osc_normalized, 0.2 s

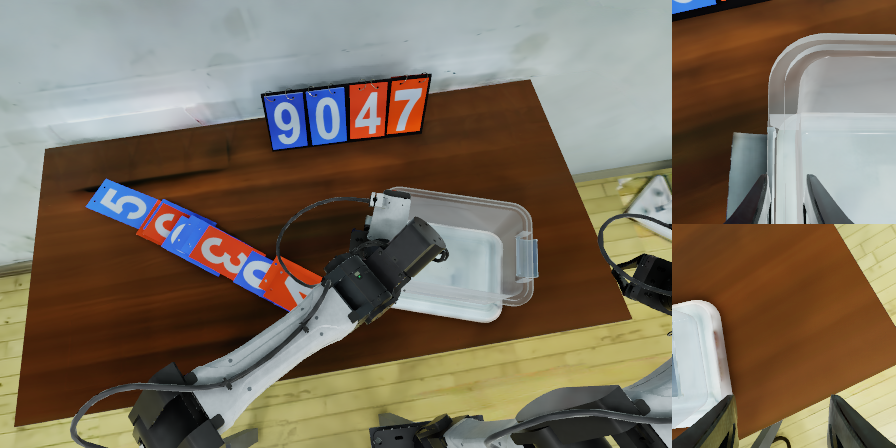R 226 -551 218, 48 -5 -87, -41 -89 -18, 44. L 359 -180 167, 68 -19 -71, -25 -97 2, 18. Camera 108 -72 853, 37 -4 -93, -10 -99 0

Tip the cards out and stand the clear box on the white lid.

[0.000, 0.000, 0.000, 0.000, 0.000, 0.000, 0.10, 0.000, -0.002, 0.000, 0.000, 0.000, 0.000, 1.00]
